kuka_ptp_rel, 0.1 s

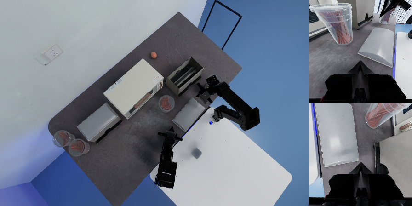R joints -19 57 33 -48 -27 -104, 207 -292 75, 38 36 -86, 93 -10 37, 0. L joints -59 94 16 50 3 3, 181 -3 28, 41 -75 -51, -88 -47 -1, 0. Camera 154 203 1314, 18 -19 -96, -72 -69 0

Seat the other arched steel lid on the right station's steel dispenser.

R: PTP_REL {A1 -2.43, A2 0.18, A3 -0.98, A4 -0.67, A5 -0.49, A6 -5.13}
L: PTP_REL {A1 -2.07, A2 -0.48, A3 0.26, A4 -1.28, A5 -2.47, A6 -1.42}
